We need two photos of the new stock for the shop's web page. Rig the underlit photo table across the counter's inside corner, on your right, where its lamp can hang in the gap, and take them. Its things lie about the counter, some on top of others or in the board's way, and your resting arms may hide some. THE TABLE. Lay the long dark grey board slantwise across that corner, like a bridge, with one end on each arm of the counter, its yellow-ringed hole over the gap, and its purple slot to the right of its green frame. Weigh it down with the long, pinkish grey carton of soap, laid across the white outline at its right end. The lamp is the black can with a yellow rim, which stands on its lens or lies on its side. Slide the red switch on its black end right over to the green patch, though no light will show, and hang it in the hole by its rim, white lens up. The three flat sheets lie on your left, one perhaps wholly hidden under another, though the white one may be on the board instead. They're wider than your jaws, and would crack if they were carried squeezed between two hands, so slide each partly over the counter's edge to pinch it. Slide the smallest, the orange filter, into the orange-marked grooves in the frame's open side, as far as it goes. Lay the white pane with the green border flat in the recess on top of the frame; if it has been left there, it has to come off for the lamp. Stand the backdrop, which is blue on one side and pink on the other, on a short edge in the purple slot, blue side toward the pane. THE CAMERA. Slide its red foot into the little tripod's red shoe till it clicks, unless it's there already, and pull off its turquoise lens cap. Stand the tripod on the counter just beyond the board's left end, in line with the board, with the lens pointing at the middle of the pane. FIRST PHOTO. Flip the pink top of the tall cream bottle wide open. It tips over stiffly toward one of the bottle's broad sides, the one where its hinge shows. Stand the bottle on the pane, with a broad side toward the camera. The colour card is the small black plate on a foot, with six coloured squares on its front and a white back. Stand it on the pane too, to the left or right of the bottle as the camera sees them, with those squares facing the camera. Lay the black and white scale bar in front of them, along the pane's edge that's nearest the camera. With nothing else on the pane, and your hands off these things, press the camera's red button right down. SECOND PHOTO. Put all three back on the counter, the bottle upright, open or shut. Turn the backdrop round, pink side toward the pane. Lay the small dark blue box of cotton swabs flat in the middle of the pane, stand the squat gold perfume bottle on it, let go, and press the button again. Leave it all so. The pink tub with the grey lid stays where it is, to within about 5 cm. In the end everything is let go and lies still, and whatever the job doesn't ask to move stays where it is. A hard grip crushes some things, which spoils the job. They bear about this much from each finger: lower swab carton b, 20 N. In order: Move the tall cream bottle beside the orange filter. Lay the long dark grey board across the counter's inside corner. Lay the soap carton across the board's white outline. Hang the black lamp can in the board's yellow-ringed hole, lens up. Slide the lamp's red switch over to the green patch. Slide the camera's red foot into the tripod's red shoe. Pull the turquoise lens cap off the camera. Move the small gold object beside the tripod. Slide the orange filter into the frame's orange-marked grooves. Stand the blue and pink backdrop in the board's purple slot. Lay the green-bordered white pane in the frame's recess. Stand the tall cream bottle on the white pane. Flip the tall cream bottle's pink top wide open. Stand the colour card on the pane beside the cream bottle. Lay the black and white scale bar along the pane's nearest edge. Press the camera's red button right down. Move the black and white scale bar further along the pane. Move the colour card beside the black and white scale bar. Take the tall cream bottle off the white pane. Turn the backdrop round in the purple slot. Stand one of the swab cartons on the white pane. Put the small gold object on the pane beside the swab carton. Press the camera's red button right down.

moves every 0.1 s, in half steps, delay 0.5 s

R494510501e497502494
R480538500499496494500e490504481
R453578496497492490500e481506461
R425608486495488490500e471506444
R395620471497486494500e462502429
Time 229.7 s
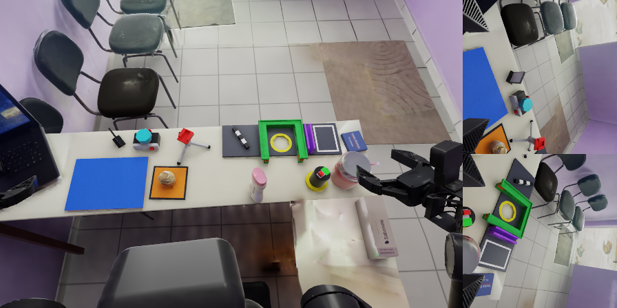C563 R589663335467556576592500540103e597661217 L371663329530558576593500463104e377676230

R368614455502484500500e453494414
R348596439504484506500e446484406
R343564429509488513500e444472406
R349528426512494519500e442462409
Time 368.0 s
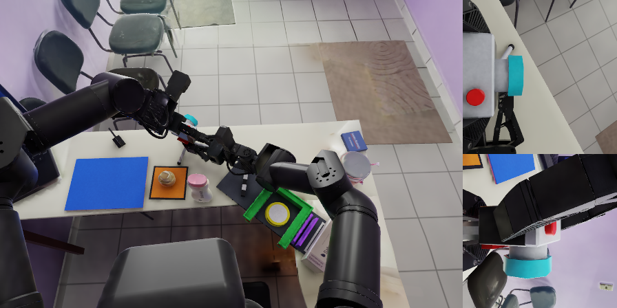C563 R459714380414524545547500588024e560649302 L462703378516594529588500453090e402612306

L502500504
L502500504
L502500504
L502500504
L502500504
L502500504
L502500504
R500500500500500500527 L502500504
R500500500500500500527 L502500504
R500500500500500500523
R500500500500500500510
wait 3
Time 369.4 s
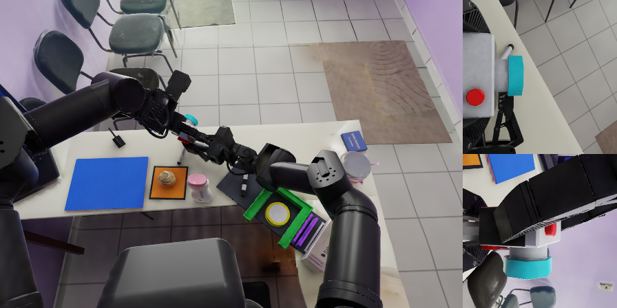C563 R459714380414524545547500588032e560649302 L462702378516594529588500453090e402612306

hold
R515496493
R527492486
R533490489
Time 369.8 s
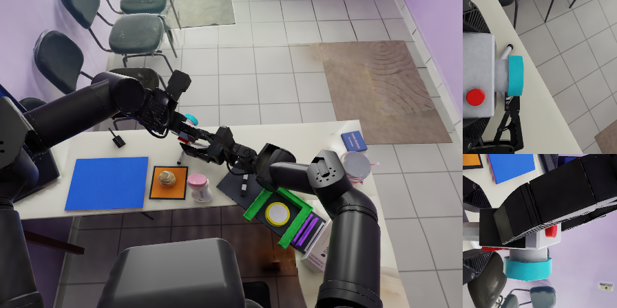C563 R459714380414524545547500589049e560649302 L462702378516594529588500453090e402612306

R525490490
R519492492
R513494493
R512494495
R512496495
R512496495
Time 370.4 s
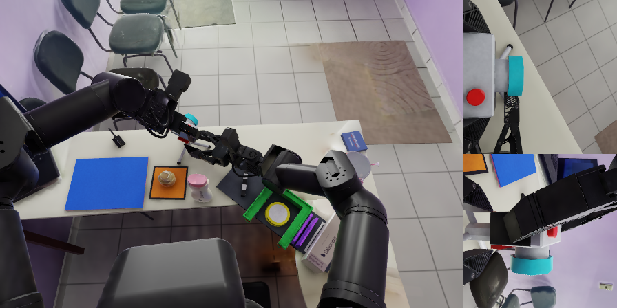C563 R464713377414524545546500589049e565647301 L462702378516594530588500453090e402612306

R510496495
R510496495
R506496497
hold
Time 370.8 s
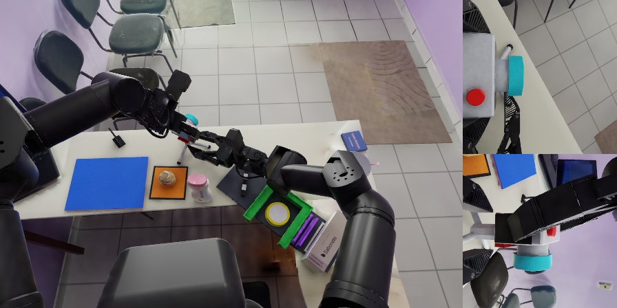C563 R467712376414524545546500589049e568646301 L462702378516594530588500453090e402612306

hold
hold
hold
R509496493500502500525 L500494498498504500490
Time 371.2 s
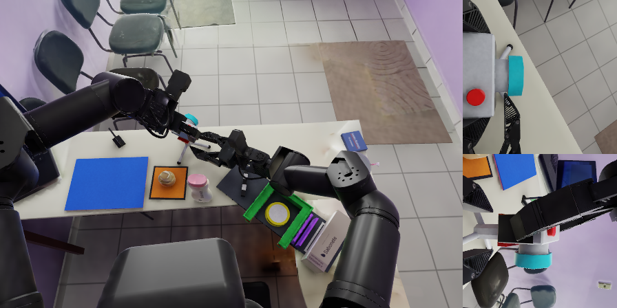C563 R469712375414524545546500589049e570645300 L462702378516594530588500453090e402612306

R517490485500504500525 L502488496498506500490
R521488482500504500519 L504484496500508500490
R519488482500504500508 L504480498502508500490
R519488482 L504476496500508500490
R518488480500504500500 L502476498500508500490
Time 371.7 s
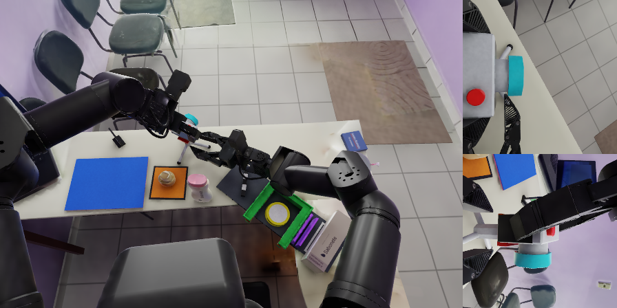C563 R469711374414524545547500588051e571645300 L462702378516594529588500453090e402612306

R521488482 L502474502502508500490
R518488480498504500500 L504478500502510500490
R521488482 L508482497500510498490
R518490480500504498500 L506484497500510500490
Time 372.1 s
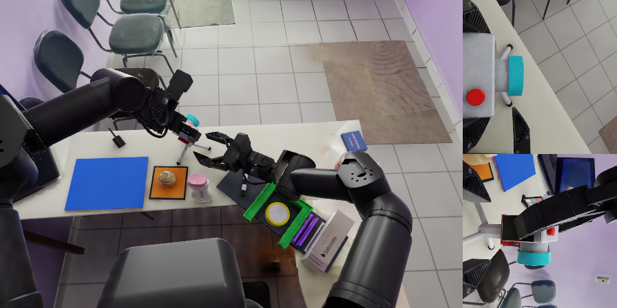C563 R473709371416524548549499587073e576642298 L463701377517595527585500448090e403611306

R521490482 L506484497502512500490
R518488480498502500500 L506484497502512500490
R521490482498504500500 L506486496500510500490
R521490482500504500500 L504484498500510500490
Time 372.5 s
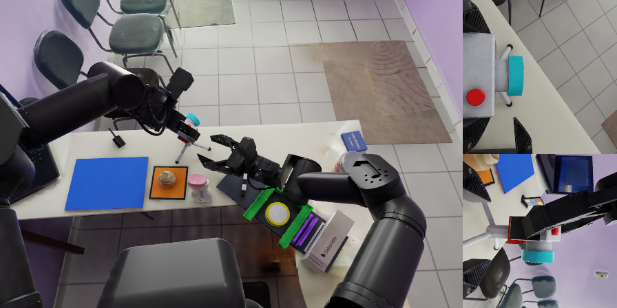C563 R477706367417524550552500586073e581639296 L464698376519595526582499442090e403609305

R521490482500504500500 L506486497500512500490
R521490482500504500500 L506488497502512500490
R518490480500504498500 L504488496502510500490
R518490480498504498500 L506488496500510498490
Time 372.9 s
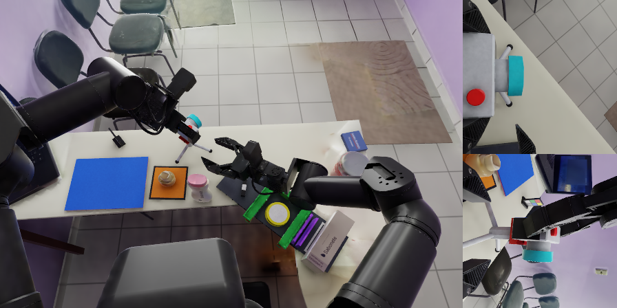C563 R481704363418524552554500584073e586636293 L465697375521595525577500436090e403607305

R519488482498504500500 L502486500500510500490
R521490482 L502486500502510500490
R521490482500504500500 L504488498502512500490
R521490482 L504490496500512500490
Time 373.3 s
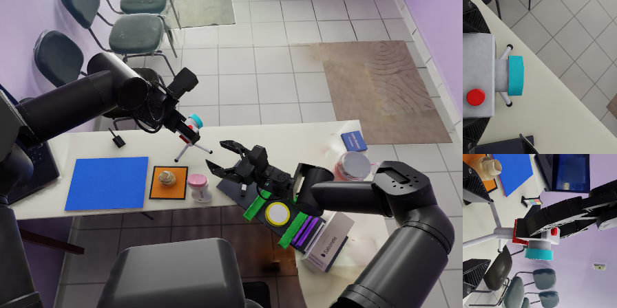C563 R485702359420524555557499582073e590634290 L466696374523595523571500429090e403606305

R518490480500504498500 L500490500500510500490
R521490482500506498500 L504488500502510500490
R519488482 L508488497502510500490
R521490482498504500500 L506490496500512500490
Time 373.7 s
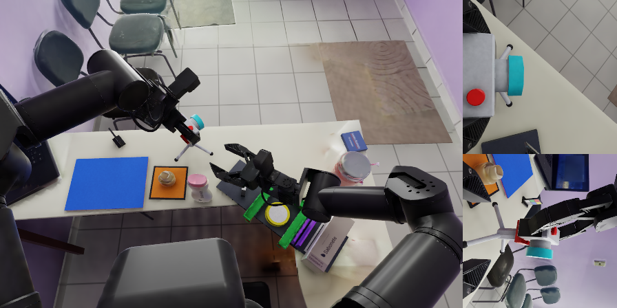C563 R489699356422525557559500581073e594632286 L467695373525594521565499424090e403605305

R521490482 L504490498500512500490
R518490480500504500500 L506490497502510500490
R511494491 L511490493502522500490
R504500496 L515490489500534500490
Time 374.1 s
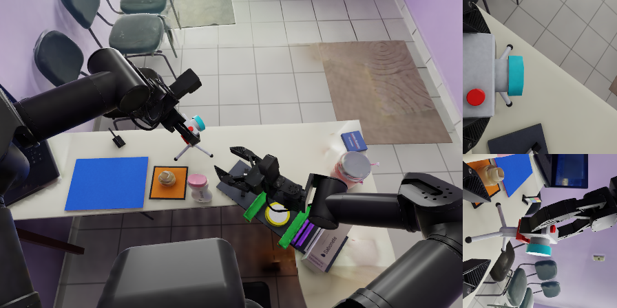C563 R493697352424525559561499579073e598630281 L468694373527595519559499419090e403604305

L515492487502538500490
L517492487502538500490
L515494485500538500490
L513494487502538500490
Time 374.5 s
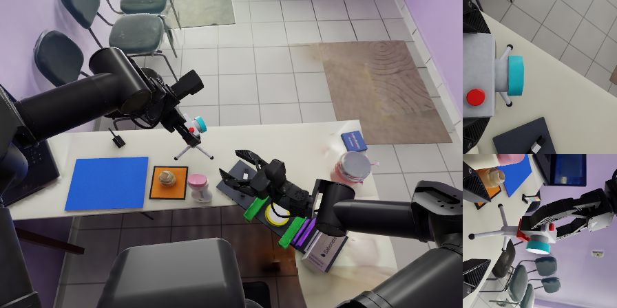C563 R496695348425525561563500577073e602628277 L469693372529594516550499413090e404602305

L515494485500538500490
L515494487500536502490
L515496491502536502490
L515498489502538500490
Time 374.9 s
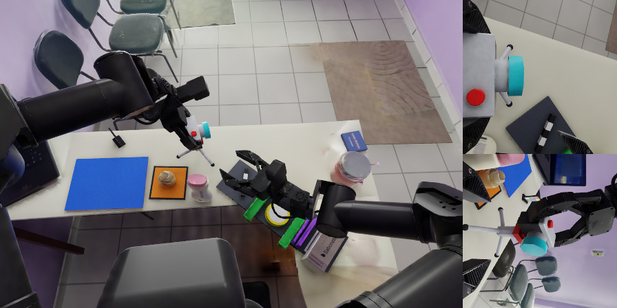C563 R497695348425525562563500577073e602628276 L473693368533594507524499403090e404601304

L515504489500536500490
L513508489500536500490
L507506493500520500490
L508508495500516500490
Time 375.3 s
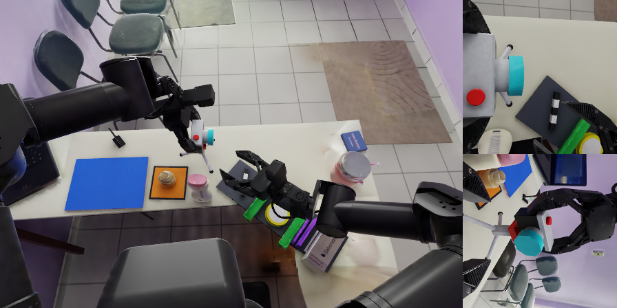C563 R497695348425525561563500577073e602628276 L476693365533594497494499400090e406601305

L509508493500522500490
L511510491500522498490
L509512493500520500490e506526505
L508510495500518500490e506528505
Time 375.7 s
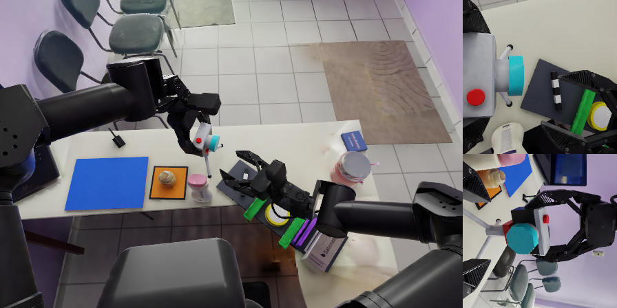C563 R497695348425525561563500577073e602628276 L479694362531594489468500405090e409603306

L513508493498516498490
L510506495500514498490
L508504497500510498490
L506504499500506498490
